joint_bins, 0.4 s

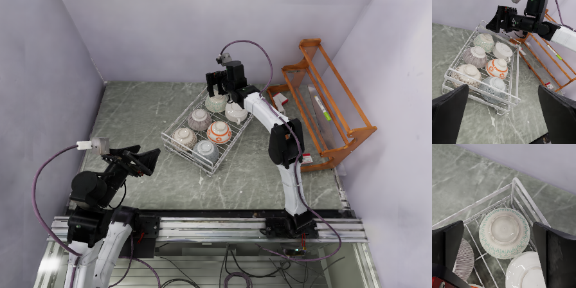R joints 26 132 118 -11 -1 1, 584 -14 185, 80 42 -43, 45 -89 -2, 91. L joints -9 11 40 -26 14 -29, 167 216 326, 91 -40 5, -38 -79 48, 91. Camera -189 29 957, 52 -4 -86, 0 -100 4

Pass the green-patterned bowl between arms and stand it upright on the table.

128 132 129 128 128 128 255 128 128 128 128 128 128 254
